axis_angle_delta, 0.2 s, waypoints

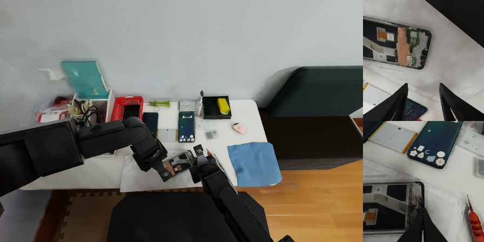R 413 -31 16, 65 29 -71, 40 -91 0, 1. L 395 129 61, 0 -2 -100, -60 80 -2, 45. Base. Camera 217 25 669, 50 0 -86, 0 -100 0

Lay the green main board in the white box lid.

right position: 0.0 0.0 0.0; gripper: 0.0
left position: -0.5 -2.6 0.1; rotation: -0.09 -0.03 -1.00 4.2; gripper: 4.5
